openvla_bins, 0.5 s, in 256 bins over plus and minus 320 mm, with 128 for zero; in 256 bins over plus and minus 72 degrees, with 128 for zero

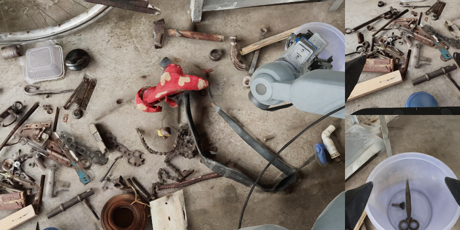R 395 -187 1161, 59 -39 71, 70 68 -21, 90. L -387 276 1065, -16 -63 76, 98 -16 7, 101. Camera 1334, 0 -28 -96

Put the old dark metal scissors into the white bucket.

125 125 113 128 128 128 226 128 128 128 128 128 128 255
